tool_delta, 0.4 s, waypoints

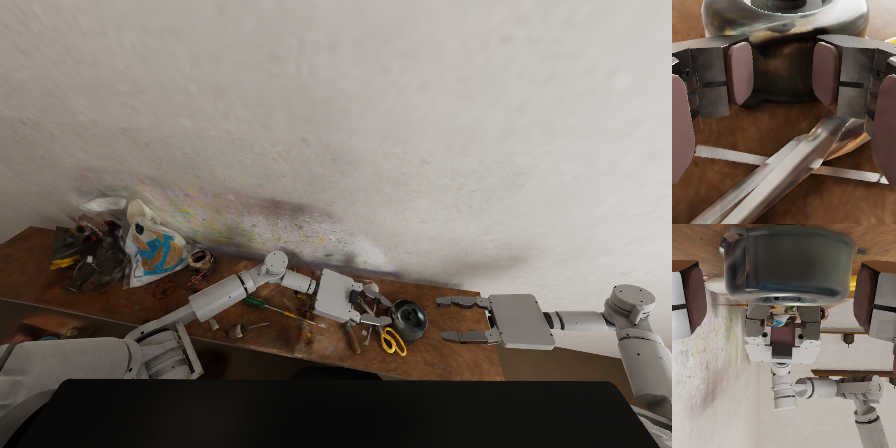R 376 791 287, -91 39 15, -17 -1 -99, 101. L 190 812 312, 91 39 -15, -16 1 -99, 48. Base. Camera 850, 0 73 69, 100 0 0

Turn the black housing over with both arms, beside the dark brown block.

R508493498 L511489524500500500501 B500500500
